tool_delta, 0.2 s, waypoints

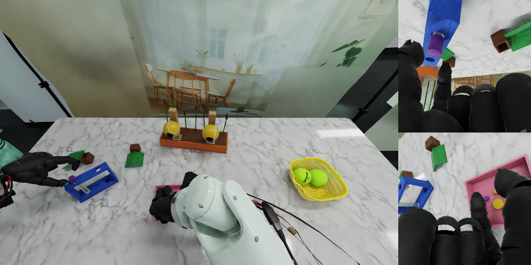R -72 496 212, 14 70 70, 88 -41 23, 30, tips 2 -123 199, 0 -163 190, -10 -130 105, 7 -131 92, 23 -123 99. L -415 485 256, 50 87 1, 0 -1 100, 35, tips -29 123 207, -33 171 192, -21 130 100, -12 126 85, 11 123 92. Camera 611, 0 74 68, 100 0 0

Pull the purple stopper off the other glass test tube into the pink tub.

R505503496499500500504t501499500 L502499505500500499501t500500500i500500500l500500500
